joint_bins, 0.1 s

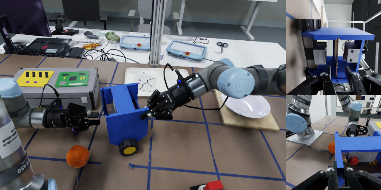R joints 96 -75 114 -103 -31 -119, 406 35 179, -31 83 -46, 94 35 -1, 13. L joints -57 -117 -122 -122 30 92, 418 208 123, 7 -100 1, 1 1 100, 36. Camera -30 24 642, 76 3 -65, 7 -100 4

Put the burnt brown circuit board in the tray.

128 128 128 128 128 128 1 127 128 128 128 126 127 77
